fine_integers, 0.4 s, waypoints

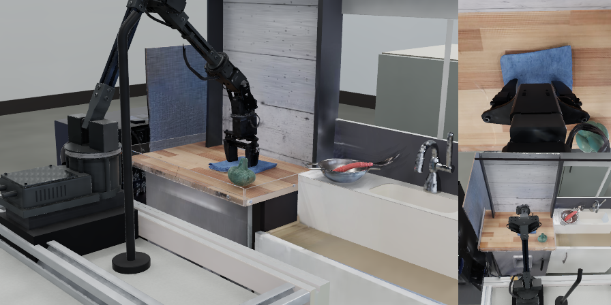R 362 17 19, 5 0 -100, -2 -100 0, 49. Camera -541 -949 387, 65 72 -26, 74 -67 0
36244,1722,1930,31386,-242,768,4923

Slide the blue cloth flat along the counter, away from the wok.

34277,7600,1447,31350,4,130,4954
